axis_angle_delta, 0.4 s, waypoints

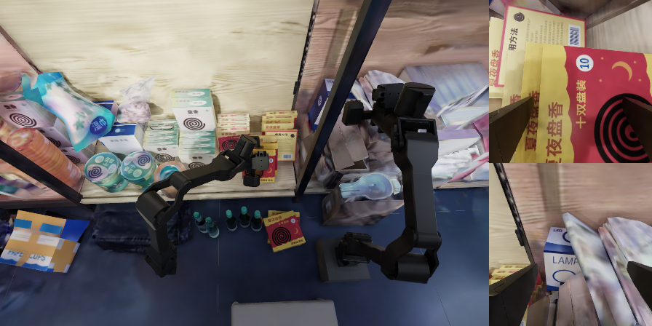R 359 -338 495, 92 1 -40, 1 -100 1, 86. L 362 -35 199, 51 -52 -68, -79 3 -62, 86. Camera -138 24 1026, 51 0 -86, -4 -100 -2

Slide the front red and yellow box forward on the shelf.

right position: 0.0 0.0 0.0
left position: -1.8 0.2 -0.4; rotation: 0.03 -1.00 0.00 7.2
